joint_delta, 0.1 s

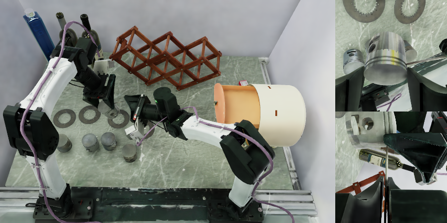R joints 44 102 60 23 -28 -107, 345 96 203, 28 92 -28, -5 30 95, 2. L joints -12 109 105 -77 20 -1, 338 178 184, 8 -37 -93, -22 -91 34, 59. Camera -150 -23 944, 52 -3 -85, 0 -100 4

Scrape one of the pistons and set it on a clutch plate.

R500500499507494499498 L511470448518491548459
